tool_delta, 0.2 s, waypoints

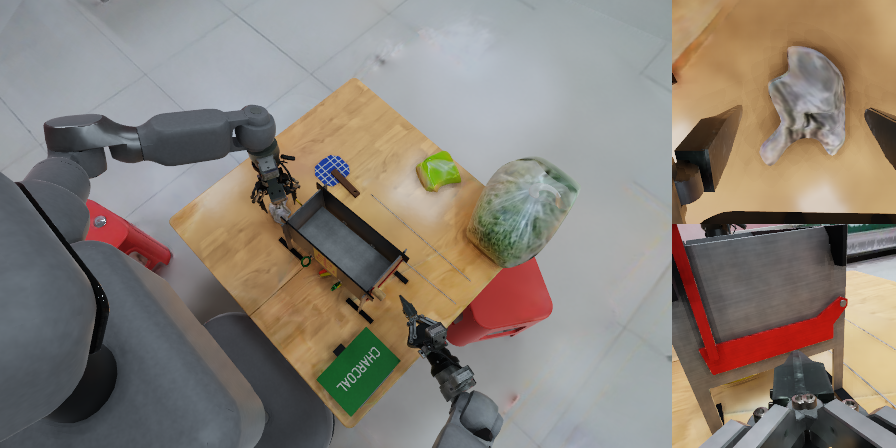R 159 993 212, -45 17 88, 89 0 46, 0. L -160 1077 494, 10 97 -24, -94 1 -34, 80. Camera 1111, 0 93 38, 100 0 0

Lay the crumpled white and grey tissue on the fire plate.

R500500500500500500500 L494502516500500500501
